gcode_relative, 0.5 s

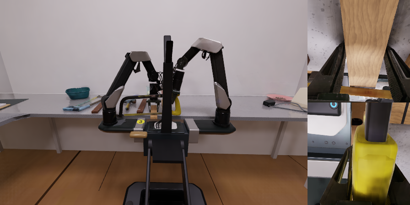R 97 -50 112, -1 20 -98, 100 2 -1, 25. L 178 73 16, -7 -1 -100, 3 -100 1, 45. Camera -787 40 389, 95 3 -31, 4 -100 0

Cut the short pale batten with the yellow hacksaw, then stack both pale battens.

T1 G91 G1 X1.6 Y-62.0 Z1.8 A0.1 B0.0 C0.1 S18.0
T2 G91 G1 X0.0 Y0.0 Z0.0 A0.0 B0.0 C0.0 S0.0
